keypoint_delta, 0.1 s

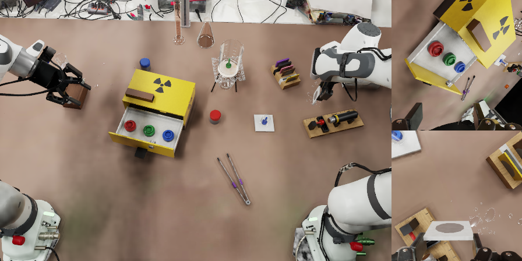R 519 1034 680, -1 100 1, 28 -1 96, 60. L -362 912 575, 75 64 -15, 61 -59 53, 65. Camera 1184, 2 90 44, 100 -2 0

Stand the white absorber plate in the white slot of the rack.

R482502536505500539501501455 L500500500497503498503497502
